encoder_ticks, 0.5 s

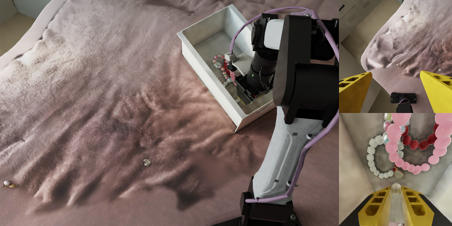R joints -23 106 68 -47 0 -38, 317 -366 37, 9 -4 -100, 26 -96 6, 17. L joints 12 77 101 -85 5 11, 273 275 321, 49 2 -87, 0 -100 -2, 94. Camera -130 5 706, 56 -18 -81, -29 -96 1
1785,3250,2821,1518,2048,1612,17,2188,2928,3193,1084,2105,2171,94

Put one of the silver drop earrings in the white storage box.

1777,3246,2827,1512,2049,1599,14,2188,2928,3193,1084,2105,2171,94
